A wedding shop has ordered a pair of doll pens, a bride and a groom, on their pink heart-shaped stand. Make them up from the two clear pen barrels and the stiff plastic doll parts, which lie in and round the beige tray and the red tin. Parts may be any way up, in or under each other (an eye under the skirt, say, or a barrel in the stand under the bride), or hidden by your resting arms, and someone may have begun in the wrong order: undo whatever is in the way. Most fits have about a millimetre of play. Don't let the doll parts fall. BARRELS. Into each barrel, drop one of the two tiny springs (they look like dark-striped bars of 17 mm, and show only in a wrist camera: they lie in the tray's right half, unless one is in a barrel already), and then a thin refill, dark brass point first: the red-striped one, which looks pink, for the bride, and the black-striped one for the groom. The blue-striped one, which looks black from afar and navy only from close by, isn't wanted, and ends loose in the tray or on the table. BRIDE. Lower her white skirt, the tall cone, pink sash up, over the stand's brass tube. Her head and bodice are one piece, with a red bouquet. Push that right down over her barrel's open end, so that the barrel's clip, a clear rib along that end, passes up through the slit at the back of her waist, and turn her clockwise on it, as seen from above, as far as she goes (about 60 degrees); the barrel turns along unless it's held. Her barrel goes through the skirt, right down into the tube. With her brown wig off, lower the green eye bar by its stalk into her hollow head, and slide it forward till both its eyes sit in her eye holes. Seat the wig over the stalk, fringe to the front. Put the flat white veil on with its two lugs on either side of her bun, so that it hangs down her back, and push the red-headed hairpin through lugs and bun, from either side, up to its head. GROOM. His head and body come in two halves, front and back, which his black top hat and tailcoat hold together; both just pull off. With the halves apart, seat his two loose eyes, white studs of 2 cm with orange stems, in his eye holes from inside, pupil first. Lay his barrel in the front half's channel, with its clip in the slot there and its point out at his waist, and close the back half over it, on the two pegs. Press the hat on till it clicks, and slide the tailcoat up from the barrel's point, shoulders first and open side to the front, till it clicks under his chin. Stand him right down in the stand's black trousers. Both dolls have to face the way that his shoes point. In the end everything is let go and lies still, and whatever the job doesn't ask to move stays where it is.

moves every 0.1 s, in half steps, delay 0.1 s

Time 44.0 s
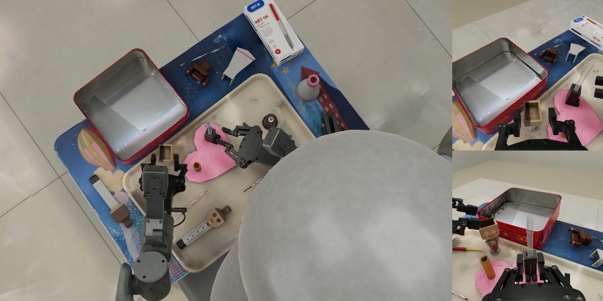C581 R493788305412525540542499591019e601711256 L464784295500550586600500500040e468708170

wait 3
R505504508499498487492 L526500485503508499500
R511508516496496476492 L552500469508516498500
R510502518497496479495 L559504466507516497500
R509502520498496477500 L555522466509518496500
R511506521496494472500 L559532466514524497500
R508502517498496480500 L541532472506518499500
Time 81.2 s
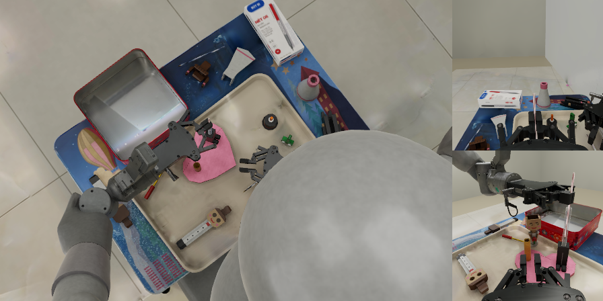C581 R503786290401508509509499600011e600712258 L489771311579501562562500421002e443709224

hold
L500500500500500500514
L500500500500500500508
hold
hold
hold
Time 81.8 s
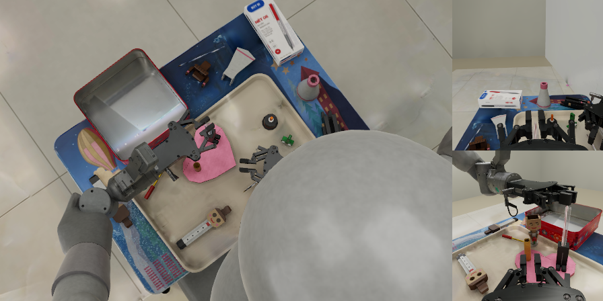C581 R503786290401508509509499600011e600712258 L489771311579501562562500421009e443708223

hold
hold
L490474494
L479450485
L471438482
L476438482
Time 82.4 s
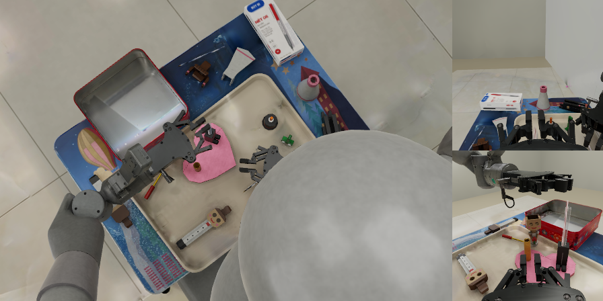C581 R503786290401508509509499600011e600712258 L486764309579501562562500421009e438705219

L485462490
L495488497
hold
hold
hold
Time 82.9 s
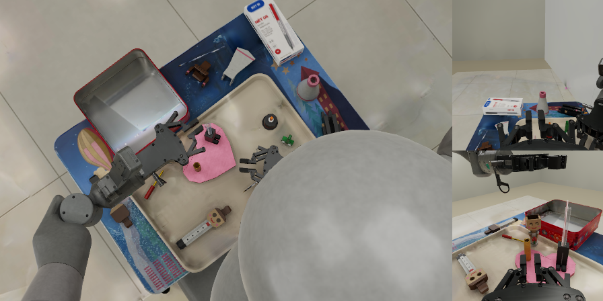C581 R503786290401508509509499600011e600712258 L484758307579500561561500421009e432701213

R514504500502494489505 L491522480494492506500
R528510501504488482505 L484544462490486508500
R535510501506488483500 L486550451489488507500
R535512501506486483500 L488548452491488506500
R535512501506484480500 L485548453490486508500
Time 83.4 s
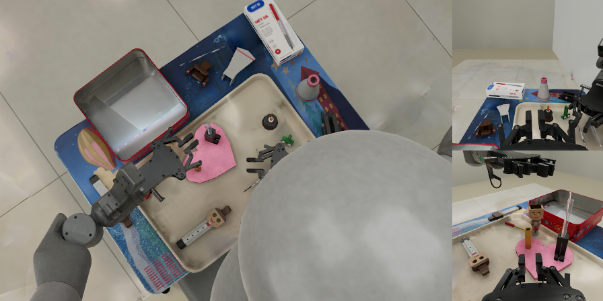C581 R508788290402519502501496600014e606709259 L481766301573508568568499427009e431700207

R534510502504486482500 L488548452489486507500
R533510500504486482500 L486546454491486506500
R536514499506484480500 L486550451490486508500
R534510502506486483500 L488548452489486507500e513504461
R534510502505486484500 L488548452490486505500e516506463
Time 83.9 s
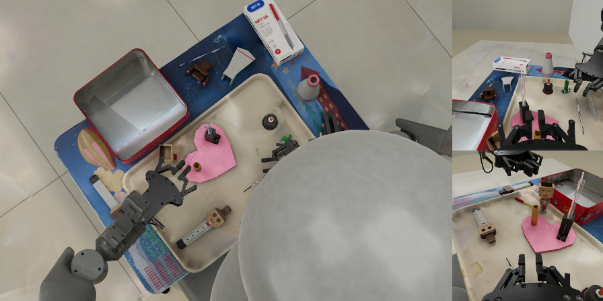C581 R516791290407536490486492599014e614705263 L476778289563520575577499436009e432699198

R536512499503482483500 L482548453491484506500
R534512502503482483500 L481548455490486508500
R534510502503482483500 L481548455490486508500
R534510502504480486500 L482550453490486508500
R529510502503482488500 L484546454490488508500
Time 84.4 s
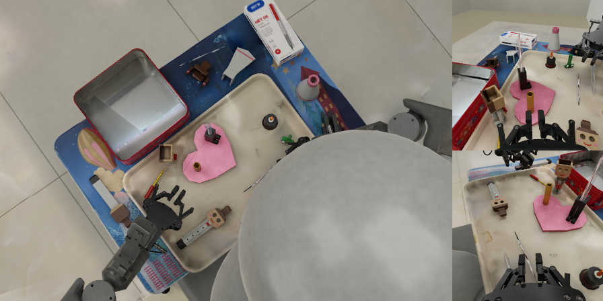C581 R526794290416550478470493595014e619701268 L472790278551530581584500446009e435700191

R515506502500490493500 L491528473492492505500
R521508501501486491500 L495510490
R531512500501482487500
R530510505503482488500
R515504502501488494500 Le509504494
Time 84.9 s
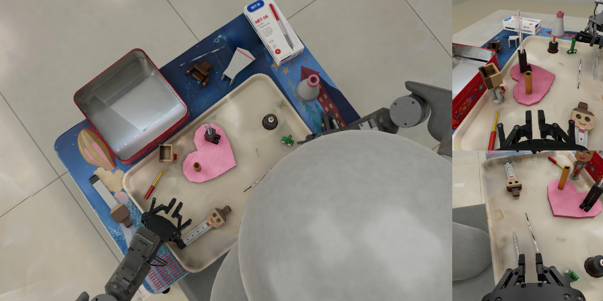C581 R533797291426558467456495590014e621700274 L471795273547535581587500450009e436700189

R513504501500492496500 Le509504494
R515506498500490493500
R516508501500490493500
R512504503500492496500
R513506501500492496500
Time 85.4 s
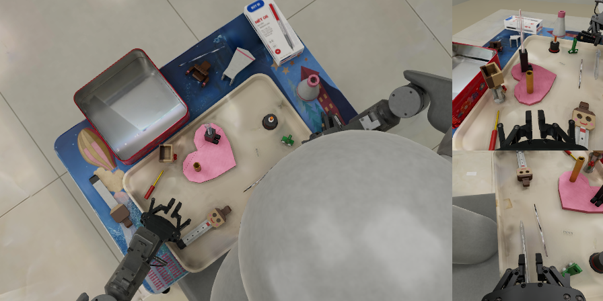C581 R536798291432562461449497586014e621699278 L470795273546535582587500451009e436701188

R513506499500492496500
R512504500500492496500
R510504499500494496500
R504504500
hold
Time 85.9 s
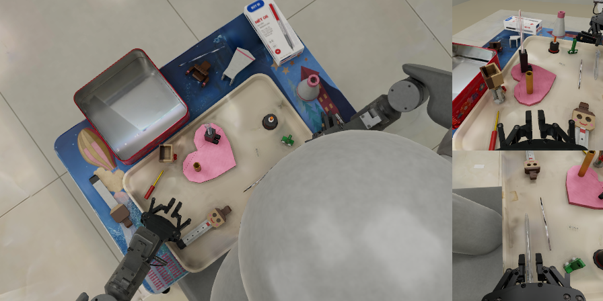C581 R539799291436564457444499583014e621699280 L470795273546535582587500451009e437701188

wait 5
R498510496502500497500
R493518493504500493500
R485518490504500493500
R484518492506500494500
R483518494505500496500
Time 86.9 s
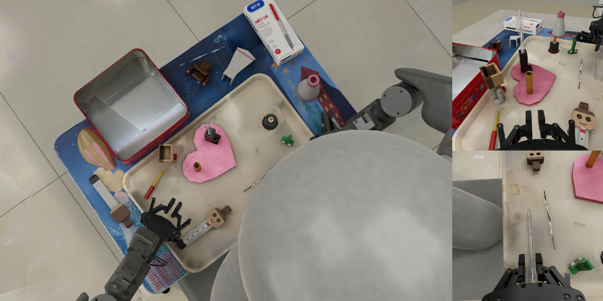C581 R538803290441569459443500582014e620700279 L470795273546535582587500451009e437701188

R485516493
R489512495
R492510495
R490510496
R490512496
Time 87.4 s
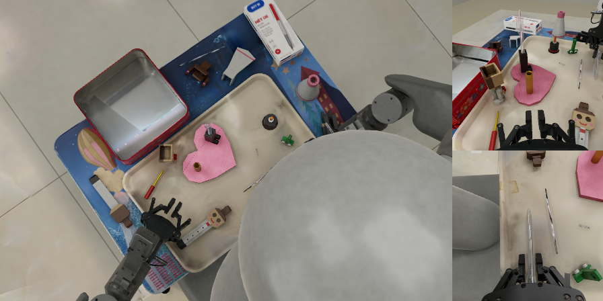C581 R536807288442571460443499582014e618703278 L470795273546535582587500451009e437701188

R492510497
R492506497
R492504497
R494502499
hold
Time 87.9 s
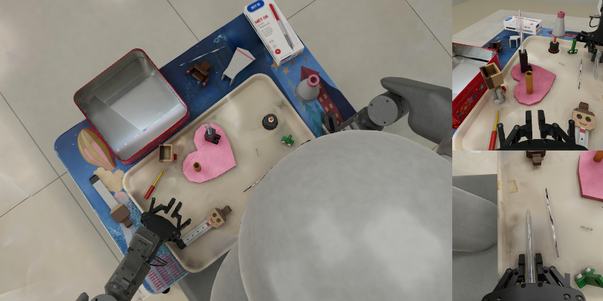C581 R535809288442571460443499582014e616704278 L470795273546535582587500451009e437701188

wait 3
R500500500501500498495
R501502498501500498495
R501500498500500500494
R502500497500500500495
R501500498500500500495
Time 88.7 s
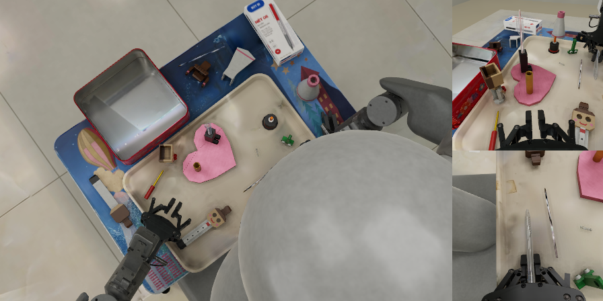C581 R535809288442571460443499582008e616704278 L470795273546535582587500450009e437701188

R500500500500500500495
R499500502500500500495
R499498502500500500495
R497470501502498504506
R496440500505496508500
R494442501511488516500
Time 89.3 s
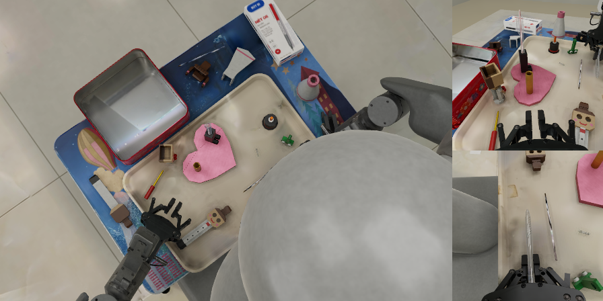C581 R534805288441570461442497582007e617703278 L470795273546535582587500450009e437701188

R491456499515482526500
R489462503515482528500
R491464504517482529500
R491464504517482529500
R491464504518482528500
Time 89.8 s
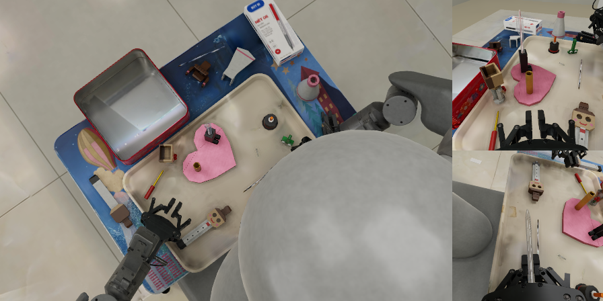C581 R530793287431560459434471569007e622699279 L470795273546535582587500450009e437701188

R490464505522482525500
R486460503522484525500
R486458503526484523500
R487460501529486521500
R486458500531486519500
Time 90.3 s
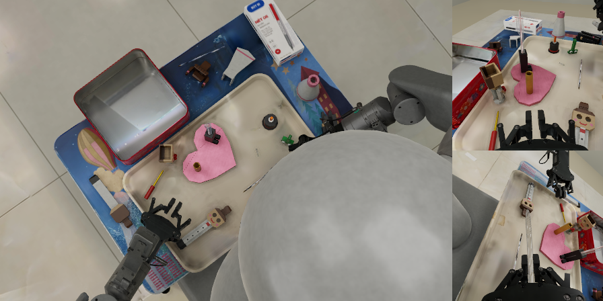C581 R527784288425552459434443549007e624697278 L470795273546535582587500450009e437701188

R486458500531486519500e519478500
R483460501529488521500e520478510
R487466499530486516500
R479474496531486515500
R473478502533486516500
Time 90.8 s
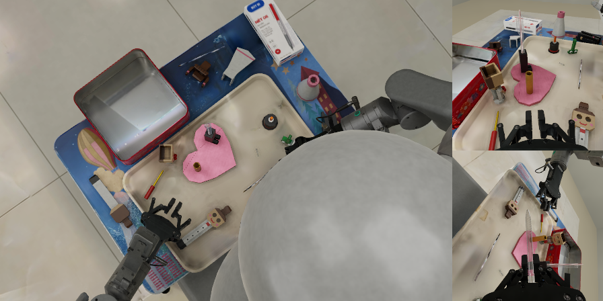C581 R523775288421551464441422520007e627693277 L470795273546535582587500450009e437701188

R464486501533488516500
R460492501534488514500e495506508
R455494500534488514500e493508512
R458496502535486512500
R460496501534488510500
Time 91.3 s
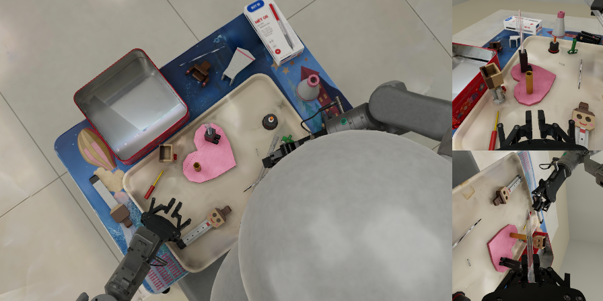C581 R514773289419552471450414487007e626694277 L470795273546535582587500450009e437701188

R457494501534488510500
R456492498535488508500
R455494500537488509500
R456494498536488506500
R458494500535488505500
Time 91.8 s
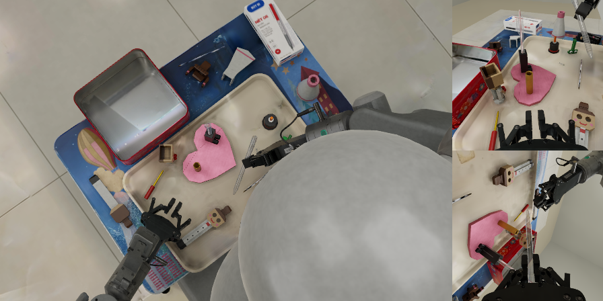C581 R504773289419555480458422453007e624697278 L470795273546535582587500450009e437701188

R457492501536488503500
R460496501537488502500
R458494500537488502500
R460494501535488501500
R460492501534488498500e481514531
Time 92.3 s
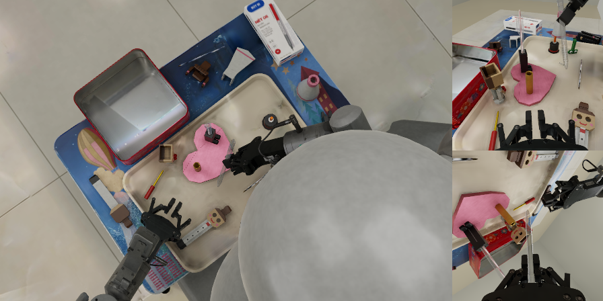C581 R495773290420560491466443425007e619701280 L470795273546535582587500450009e437701188

R462494500536488495500e477512540
R467494500538488493500
R467494500535490489500
R478494498518494495500e477508533
R478492498517496496500e478506543
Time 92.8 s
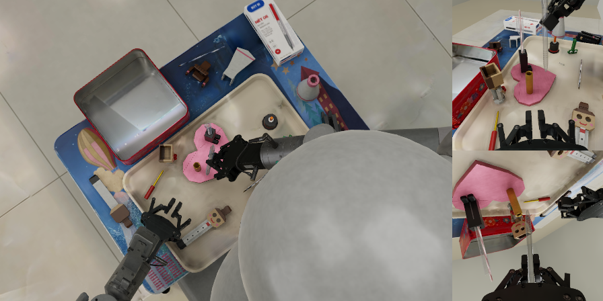C581 R487773290425566503470471409007e613705285 L470795273546535582587500450009e437701188

R484500507524494492500
R478496498520494494500
R485496498511496497500
R488498497511496497500e478502538
R487500501518496495500e470502547
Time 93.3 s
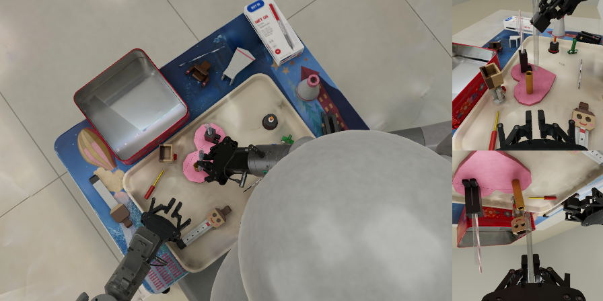C581 R483772290428569511472487405007e608707290 L470795273546535581587500450009e437701188

R483498504520494494500
R483498501519494493500
R488498500509498496500
R496498500e488498519
Re494496520
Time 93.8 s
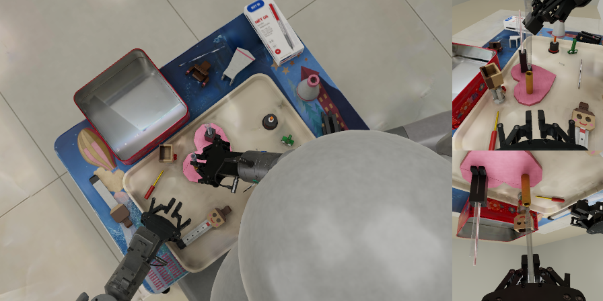C581 R480772290431570518475500403007e603709295 L470795273546535581587500450009e437701188

R500500504
hold
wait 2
R500510500498498499500
R500518500
R500516500
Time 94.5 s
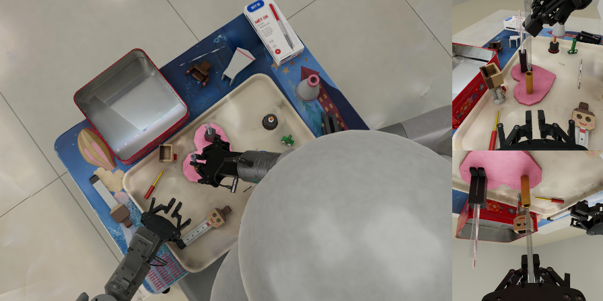C581 R480774290431571517475500403007e601708298 L470795273546535581587500450009e437701188

R499512497e484492537
R497508498e479488546
R500508504
R499520502
R500532500
